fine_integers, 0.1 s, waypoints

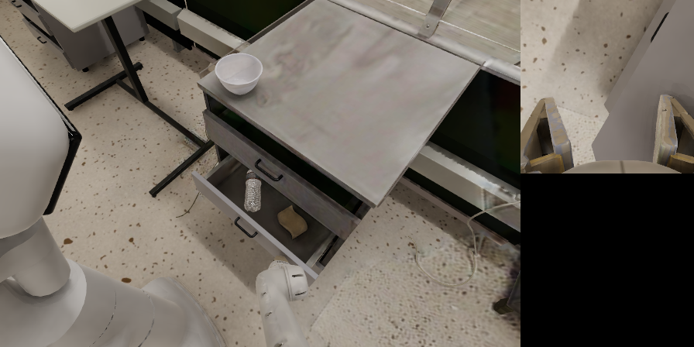R 386 -164 -398, 22 23 -95, 77 55 31, 99. Camera 199 -277 577, 36 38 -85, 72 -69 0
38592,-16410,-39772,13633,26869,4735,9920

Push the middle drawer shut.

41260,-16060,-39713,13687,26565,5269,9989
